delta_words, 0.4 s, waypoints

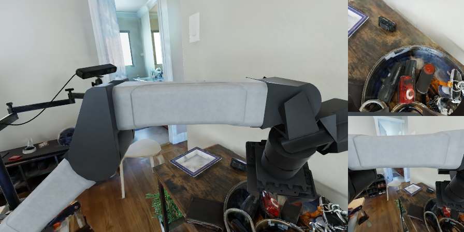R 189 294 286, 24 79 57, 94 -5 -33, 57. Camera 410, -2 31 95, 100 8 0

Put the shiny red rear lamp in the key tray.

R right 10 down 31 away 21 tipaway 0 close 1
